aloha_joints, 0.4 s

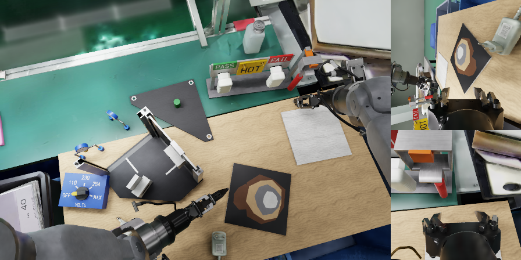R joints -133 -82 48 47 139 -37 -18, 761 -151 31, 37 17 -91, 41 -91 0, 79. L joints 114 66 -31 -135 -25 16 -56, 408 59 68, 63 -63 -45, -32 32 -89, 56. Camera 363 114 768, 28 7 -96, 23 -97 0
[1.991, 1.148, -0.540, -2.352, -0.445, 0.272, -0.969, 0.63, -2.321, -1.432, 0.837, 0.812, 2.425, -0.649, -0.322, 0.90]

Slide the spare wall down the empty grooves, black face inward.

[1.992, 1.147, -0.540, -2.352, -0.445, 0.272, -0.968, 0.64, -2.335, -1.430, 0.836, 0.809, 2.415, -0.636, -0.327, 0.91]
